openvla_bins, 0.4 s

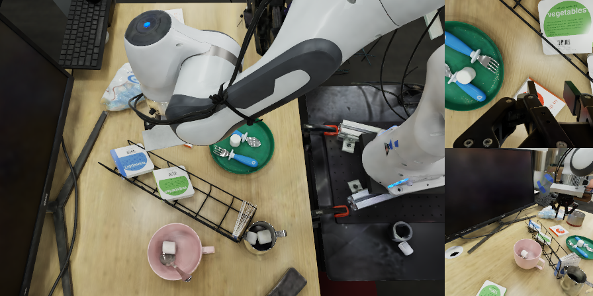R -98 -26 752, 1 43 90, -98 18 -7, 36. Camera 851, 0 -37 -93

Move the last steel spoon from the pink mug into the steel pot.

128 167 114 129 121 112 104
